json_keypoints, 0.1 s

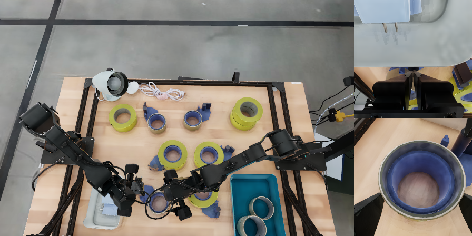R -206 67 54, -26 64 -72, 93 37 0, 76. L -182 175 62, -4 -42 -91, 100 -6 -1, 0. Camera -305 20 1040, 42 1 -91, 2 -100 0
{"right": {"points": [-175.0, -10.2, 141.0, -250.4, 49.2, 54.5, -160.9, 84.8, 54.5]}, "left": {"points": [-177.0, 226.1, 171.0, -171.6, 174.6, 62.2, -191.5, 175.9, 62.5]}}

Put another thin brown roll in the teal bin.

{"right": {"points": [-174.3, -10.3, 163.0, -230.8, 57.0, 76.7, -179.3, 77.4, 76.7]}, "left": {"points": [-176.1, 225.9, 167.3, -169.7, 177.5, 57.2, -189.7, 178.9, 57.3]}}
